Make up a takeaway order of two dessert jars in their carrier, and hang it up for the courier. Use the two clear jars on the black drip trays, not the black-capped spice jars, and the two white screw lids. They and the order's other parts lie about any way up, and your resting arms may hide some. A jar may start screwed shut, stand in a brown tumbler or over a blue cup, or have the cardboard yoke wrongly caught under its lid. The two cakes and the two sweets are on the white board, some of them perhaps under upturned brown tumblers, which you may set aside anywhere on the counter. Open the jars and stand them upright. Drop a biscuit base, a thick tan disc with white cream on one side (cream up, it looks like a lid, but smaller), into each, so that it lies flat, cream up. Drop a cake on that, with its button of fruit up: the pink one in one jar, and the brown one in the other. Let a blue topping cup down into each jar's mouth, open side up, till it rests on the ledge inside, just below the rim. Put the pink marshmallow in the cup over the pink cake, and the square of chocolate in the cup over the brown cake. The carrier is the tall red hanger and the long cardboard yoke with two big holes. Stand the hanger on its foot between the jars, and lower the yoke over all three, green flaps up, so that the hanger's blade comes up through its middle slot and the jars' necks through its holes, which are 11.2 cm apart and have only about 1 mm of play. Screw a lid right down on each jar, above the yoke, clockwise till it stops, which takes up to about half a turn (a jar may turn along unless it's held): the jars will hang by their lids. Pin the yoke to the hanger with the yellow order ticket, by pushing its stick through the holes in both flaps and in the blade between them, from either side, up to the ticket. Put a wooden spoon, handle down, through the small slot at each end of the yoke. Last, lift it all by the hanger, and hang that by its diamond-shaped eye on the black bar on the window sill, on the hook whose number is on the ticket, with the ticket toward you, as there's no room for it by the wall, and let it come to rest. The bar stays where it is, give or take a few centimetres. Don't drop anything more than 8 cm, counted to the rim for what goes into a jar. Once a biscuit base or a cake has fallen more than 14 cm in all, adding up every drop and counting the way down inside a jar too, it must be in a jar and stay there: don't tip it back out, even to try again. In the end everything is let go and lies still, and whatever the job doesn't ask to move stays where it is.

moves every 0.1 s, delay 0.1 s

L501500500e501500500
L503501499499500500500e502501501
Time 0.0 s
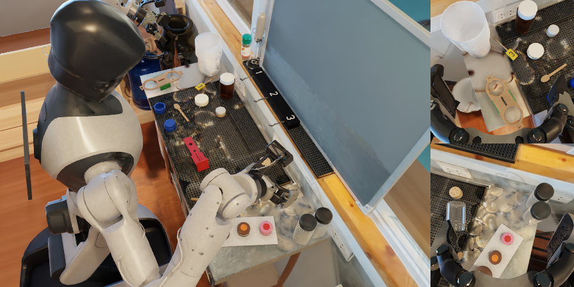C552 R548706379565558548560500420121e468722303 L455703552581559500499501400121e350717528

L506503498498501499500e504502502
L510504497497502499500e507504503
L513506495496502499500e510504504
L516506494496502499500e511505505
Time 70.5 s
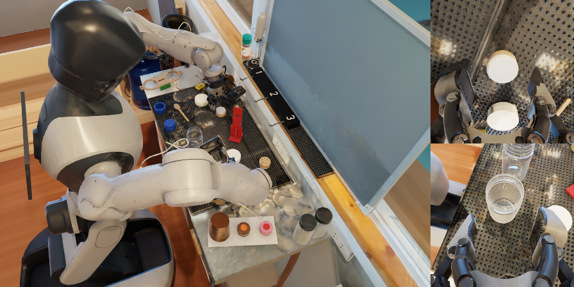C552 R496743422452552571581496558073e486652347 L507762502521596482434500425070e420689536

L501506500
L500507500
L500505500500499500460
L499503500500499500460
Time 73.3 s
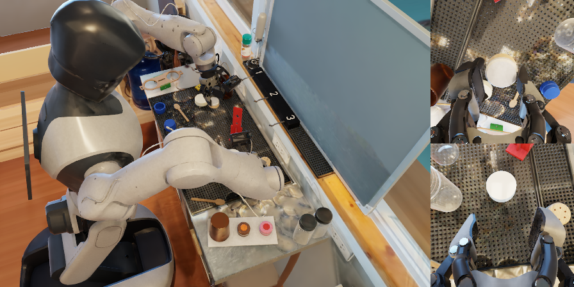C552 R524747427483565574598501521069e486650359 L499737487520596482435500424039e417675536

R534510502492512499500e504505510 L483498468e499485496
R534508504493512499500 L483498469
R534508505493513499500 L483498468
R533509503493513499500 L483498468500500499490
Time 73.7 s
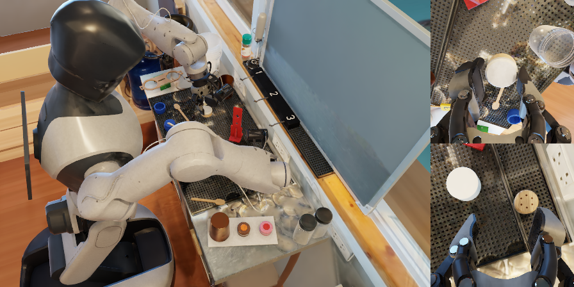C552 R539750429498572570600501502069e487651364 L492737475521596482436500423039e417672535

R519507501495507499500e504506503 L491498480
R505505499e504504493 L492498482
L491498481e503488494
L489498479e504487493
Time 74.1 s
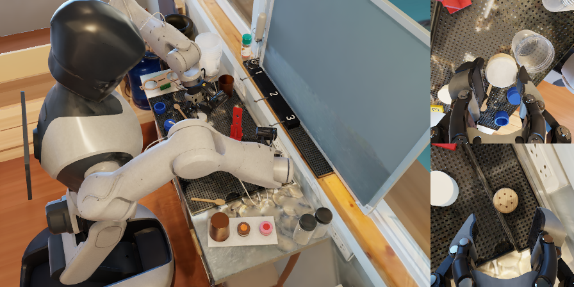C552 R546751430505575566600500493069e488653367 L487737466522596482437500422039e419670533

R499502499 L494498490
R499502499 L496498490
L496499489
Re503502493 L495498489
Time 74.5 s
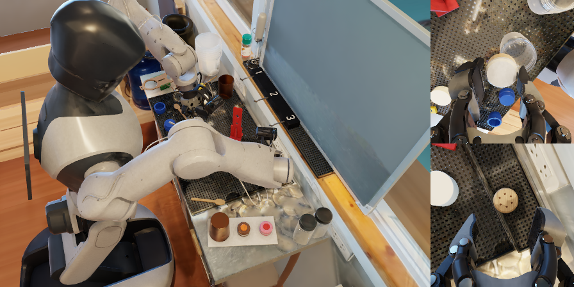C552 R546751430505575566600500493069e488653366 L484736461521596483437500423039e420667532

Re503503492 L496498491
L497498492
L498498493
L498498494
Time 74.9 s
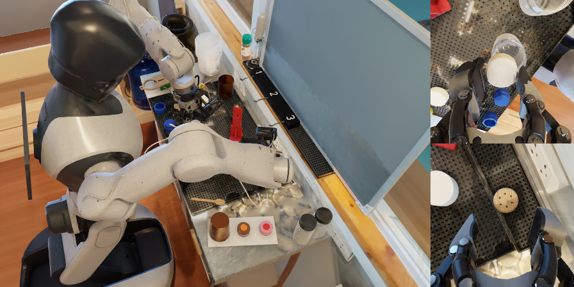C552 R546751430505575566600500493069e488653364 L482737458521596483437500423039e421666531

L498498494e500493497
L498498494e500492497
L499499496
Re502502494 L500499498
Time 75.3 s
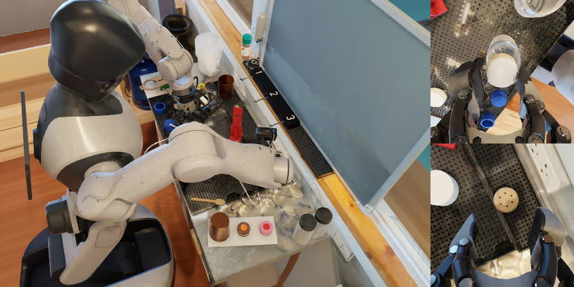C552 R545752430505575566600500493069e489653364 L482736456522596482436500423039e422665530

Re502502494
hold
hold
hold
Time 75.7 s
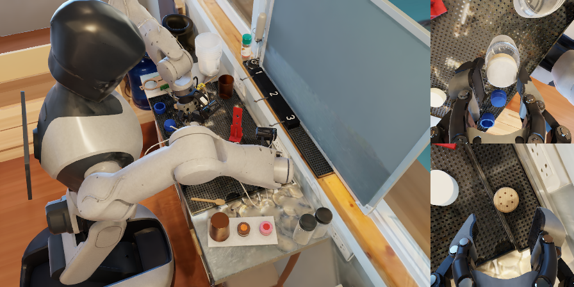C552 R545752430505575566600500493069e489653363 L481736456522596482436500423039e422665530

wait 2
L500505500
L499509500499499500490
L498511500
L499509500
L499507500
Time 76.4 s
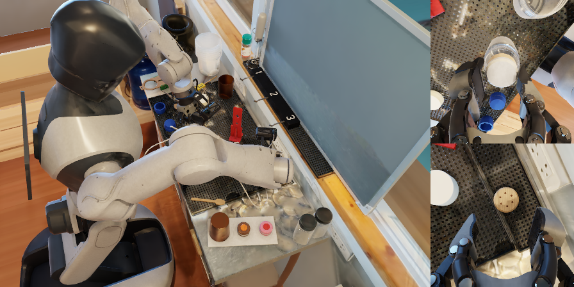C552 R545752430505575566600500493069e489653363 L481739455522596482437500422039e422666530

L499506500
L499507501
L500507501
L499506500
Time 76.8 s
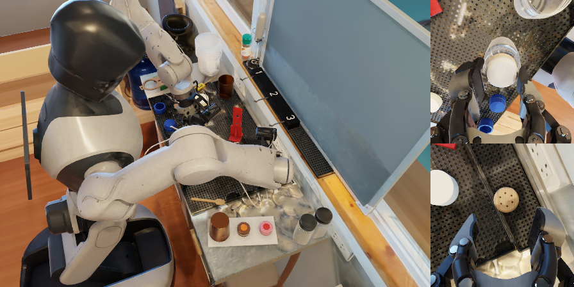C552 R545752430505575566600500493069e489653363 L481741455522596482437500422039e422666530

L500504500
L499503500500500500514
L500502500500500500508
L500501500500500500506
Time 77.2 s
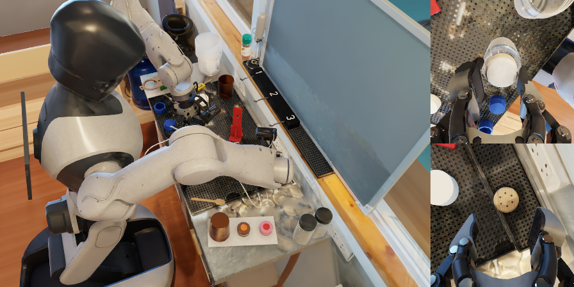C552 R545752430505575566600500493069e489653363 L481742455522596482437500422044e423667530

hold
hold
hold
hold
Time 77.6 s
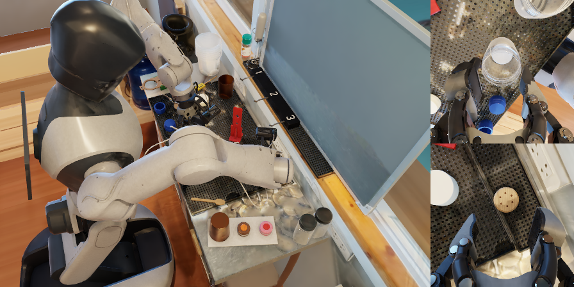C552 R545752430505575566600500493069e489654363 L481742455522596482437500422047e422667530

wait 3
R503509506500499500500 L498491502
R505517511 L497484502
R503515510 L499486501
R501509508 L498487501
R502506507e506509497 L497486502
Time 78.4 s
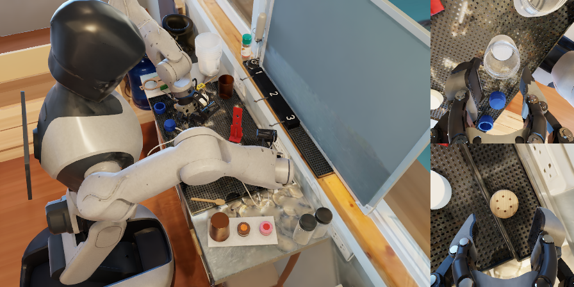C552 R547757432504576565600500494069e492658365 L481738456522596482437500422047e421666531

R501505507e505509496 L499485502
R501505504501499500500 L499488501
R501503503 L500491501
R501503503 L500495501
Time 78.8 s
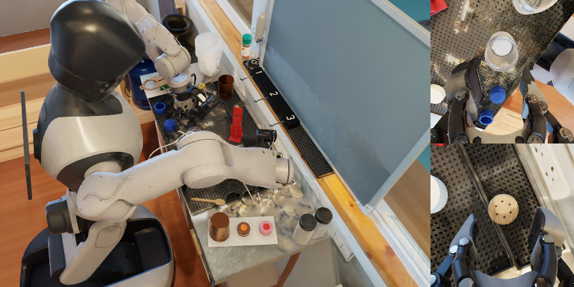C552 R547760434504576565600500494069e493660364 L480734457522596482437500422047e419664531

R501502505 L500498501
R500503505
R500503505 Le499494497
R500503505 Le499493497
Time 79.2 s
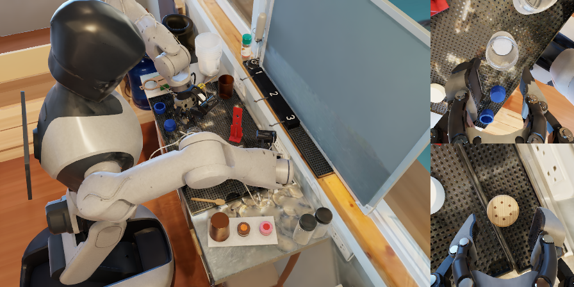C552 R547761434504576565600500495069e494662365 L480733457522596482437500422047e419664531

R501502505
R501500505501500500460
R501499504501500500460
R500498503501500500460
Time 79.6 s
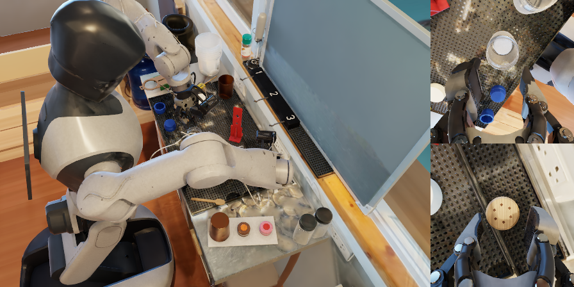C552 R547763435504576565600500495048e494663366 L480733457522596482437500422047e418662530

R500498502501500500462
R500498502501500500462
R500498502501500500462
R500498502
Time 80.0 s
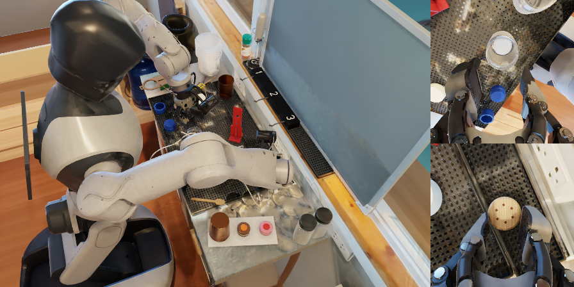C552 R547763435504576565600500495039e494663366 L480733457522596482437500422047e418662530

R500498502
R500499502
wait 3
R500484501 L507497502496501495500
R500469501 L514493504492503489500
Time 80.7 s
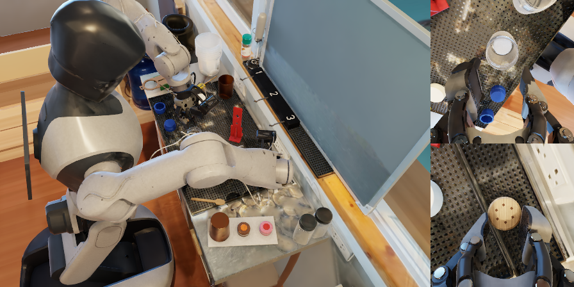C552 R547762436503575566600500495039e494662366 L481732457523595481436500423047e418663531

R502475499 L509496505495502493500
R496477500503501503490e496492483 L508497505494502492506
R487473501506502508490e496493475 L514494505492504488506
R493476502506502505490 L509497505494502492500
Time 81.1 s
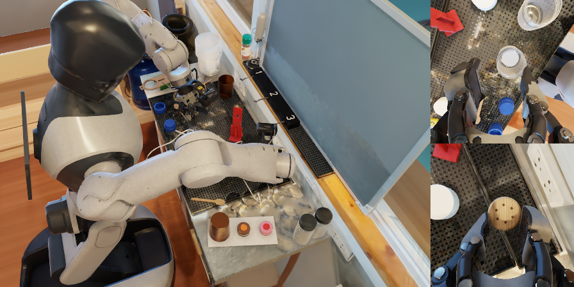C552 R545752437501573568600504494039e492658362 L486730458536588470433502426050e411667535

R490482503507502506490 L509497505494502492500
R482484504511503511490 L514495505491505488500
R479482505513504513490e501506471 L516494508490504486507
R479482505513504513490e502509468 L514495508490503487507
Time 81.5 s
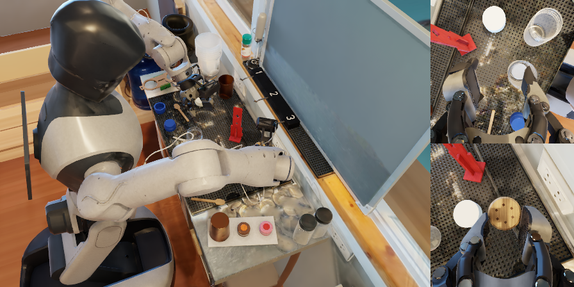C552 R539744439495563577598518492039e491657355 L492726460548577458429505429054e404672540

R479481505513503514490 L510495506489504487508
R478482504513503514490 L509495505489504487505
R478484504512504513490 L507496505490504487505
R478482505513504513490e500516469 L505495504490504486500
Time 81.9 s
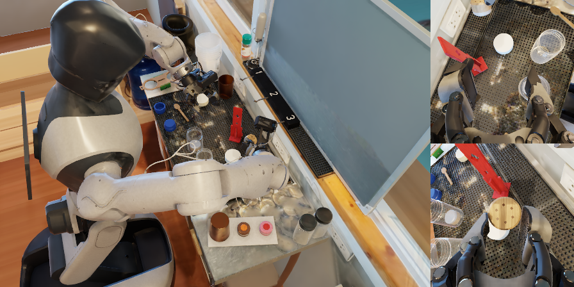C552 R531736441488546588592538492039e491660345 L497723462559558444426510433063e395679543

R479480506514503513490e501521466 L502495503490504487500
R479481505514503514490 L500496502490504487500
R478484504513503514490 L498496502490504487500
R478483505513503514490e499520476 L496497502490504487500
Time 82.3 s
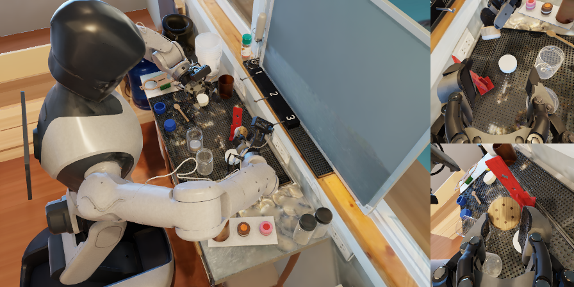C552 R522728444486526595583556497039e491666335 L498719462564535432424517437065e390684544

R477483505513503514490e499524475 L494496500490504487500
R477482505513503514490 L493496499490504487500
R478482505513504514490 L492496499490504487500
R478483505513503514490e499523484 L493497500490504487500
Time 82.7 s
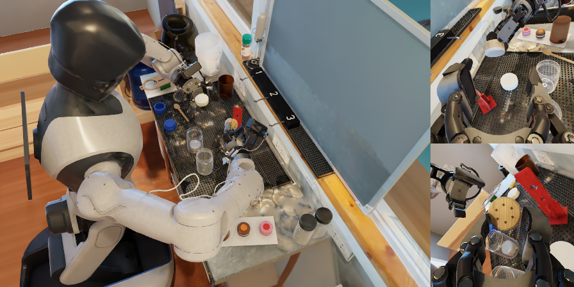C552 R514721446488505599571571505039e491673327 L495715461564510424424524439065e387688544

R479485504512503513490e499526485 L494497500491503488500
R484486503511503511490 L495499499492503491500
R486489503508502509490 L495499498494503493500
R492495502504501505490 L498501500497501496500
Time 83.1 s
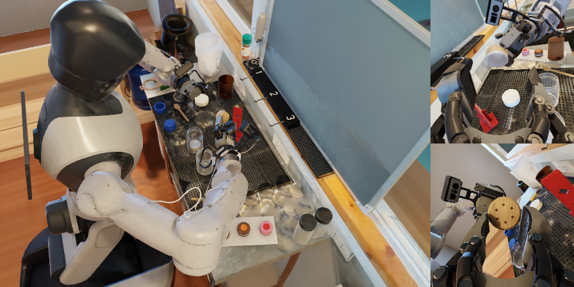C552 R506715448492488599558580514039e491680323 L493712460560489421425529440065e388691544

R493496501504501504490e499513494 L499502500
R494494501504501504490e499516493 L500502500
R493495501504501504490
R494496501503501503490
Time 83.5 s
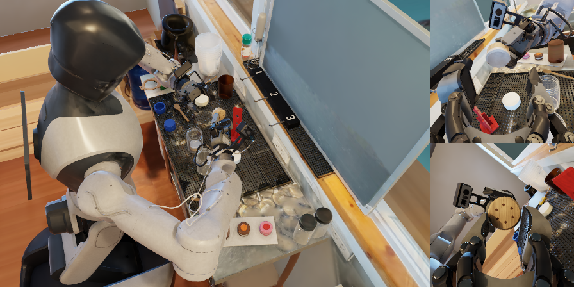C552 R504713449495481598554582518039e491684322 L492712460559486421426529440065e389692544

R495497501503500503490
R496497500503500503490
R495497501502501502490e499510496
R494497501502500502490e499511495
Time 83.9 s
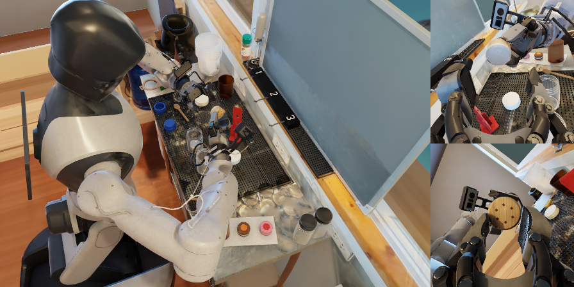C552 R502711449497477597551584521039e491686321 L492712460559487421426529440065e389692544

R496497500502500502490
R497500500
hold
hold
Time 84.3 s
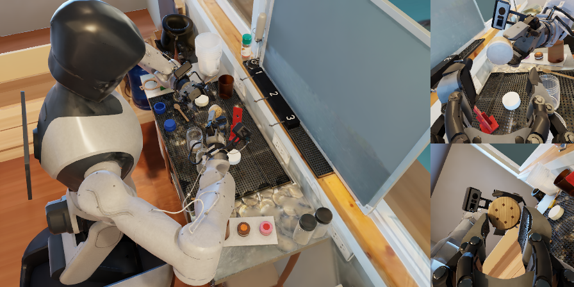C552 R501711449497476597549584522039e491689320 L492712460559487421426529440065e389692544

hold
L507499493
L512498488499501500500
L510497488
L509497491
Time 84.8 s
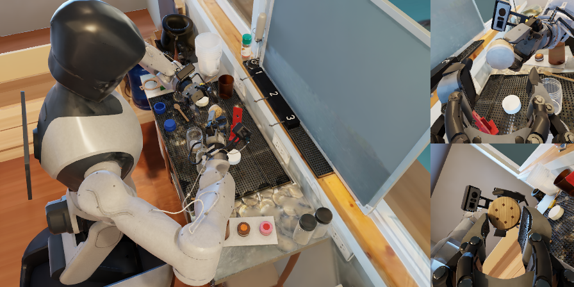C552 R501711449498476597549584522039e491689320 L495712457559486420425529440065e393692544

L508498492
L507498493499501501500
L505498496
L504498496
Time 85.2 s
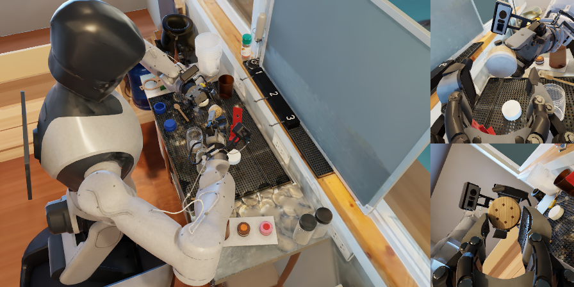C552 R501711449498476597549584522039e491689320 L498711454558486420425528440065e398692543

L503498496
L503498496
L503498497
L504498497
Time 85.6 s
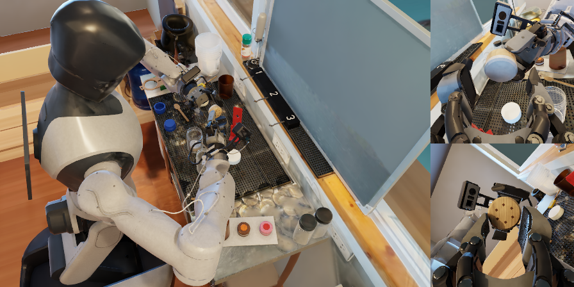C552 R501711449498476597549584522039e491689320 L499711452558486420424528441065e399692543

L504498497
L502498498500499499460
L501498500500499499460
L500499499500500500460
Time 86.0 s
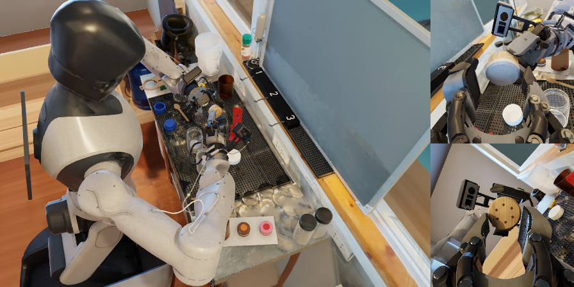C552 R501711449498476597549584522039e491689320 L500711452559486420425528440047e401692543

L500499500500500500460
L500499500500500500460
L500499500500500500460
hold
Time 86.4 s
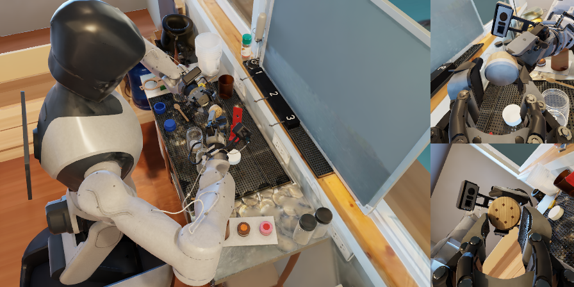C552 R501711449498476597549584522039e491689320 L500711451559486420425528440042e401692543

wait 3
R500500500500500500518
R500500500500500500518
R500500500500500500516
hold
hold
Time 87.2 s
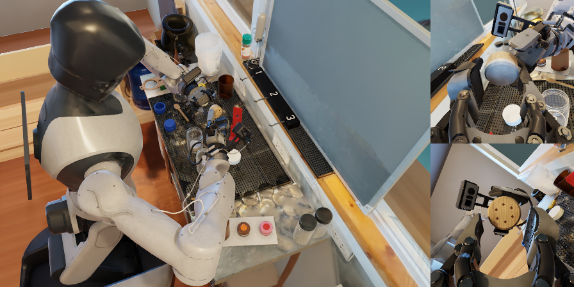C552 R501711449498476597549584522056e491689320 L500711451559486420425528440042e401692543

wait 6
R500504486 L499505496506500505490
R500507473 L497509493512500510490
R509508468496500499500 L496508491515500510490
R516505469493500497500e474506470 L496508491515500510490
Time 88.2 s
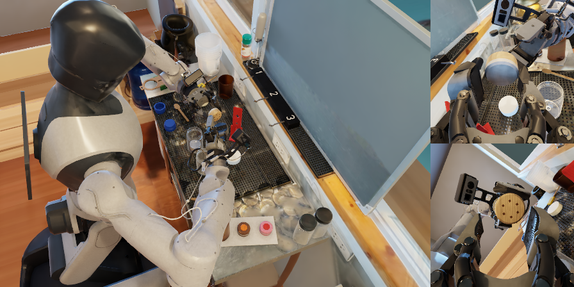C552 R500713443496477597549585522056e487690315 L500714450559501420422527443042e400689543

R527499473489500493500e475504473 L496508491515501510490
R534497476486500492500 L496508491516501510490
R537494478486500491500 L497507490516500510490
R535494479485500490500 L496507489516500510490
